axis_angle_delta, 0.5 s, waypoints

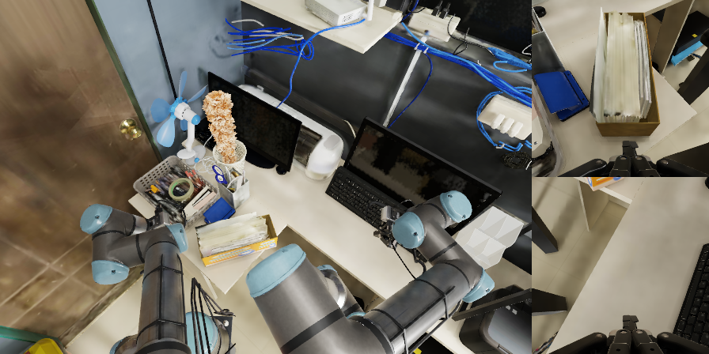R 310 -339 172, 17 26 -95, 96 -24 10, 0. L 280 316 147, 15 -48 -86, -95 -30 0, 0. Camera -97 48 1086, 57 -1 -82, 1 -100 2

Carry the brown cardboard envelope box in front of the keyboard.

right position: 8.4 19.7 -1.3; rotation: 0.39 0.13 0.91 24.9
left position: 0.0 0.0 0.0; rotation: 0.04 0.21 0.98 0.1
